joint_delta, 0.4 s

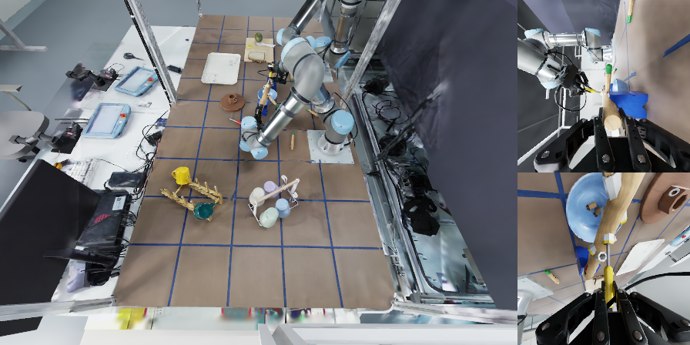R joints 136 -79 110 -101 -137 -34, 356 -95 185, 35 -68 -64, 92 13 36, 18. L joints -70 -126 -110 -122 36 269, 422 155 96, -25 -97 -2, 0 2 -100, 35. Camera 447 1137 1015, -2 -49 -87, -100 -1 3

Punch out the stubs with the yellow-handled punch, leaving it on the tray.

R505519491494502507483 L500500500500500500465
